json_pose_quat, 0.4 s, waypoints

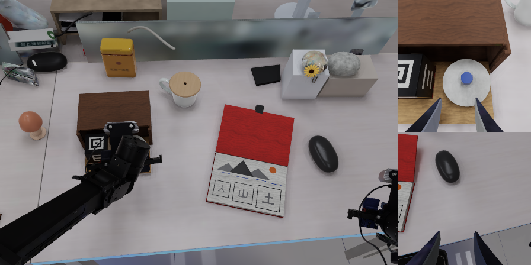R 233 -430 170, 63 -14 -77, -21 -98 0, 39. L 422 118 77, 70 3 -71, 5 -100 1, 40. Camera 30 15 865, 49 -9 -86, -7 -100 7
{"right": {"position": [0.233, -0.430, 0.170], "rotation": [0.038, 0.934, -0.100, 0.341], "gripper": 0.039}, "left": {"position": [0.422, 0.118, 0.077], "rotation": [0.007, -0.925, -0.025, -0.379], "gripper": 0.040}}

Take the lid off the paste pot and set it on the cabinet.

{"right": {"rotation": [0.039, 0.934, -0.099, 0.340], "gripper": 0.040}, "left": {"position": [0.433, 0.108, 0.080], "rotation": [0.012, -0.940, -0.023, -0.339]}}
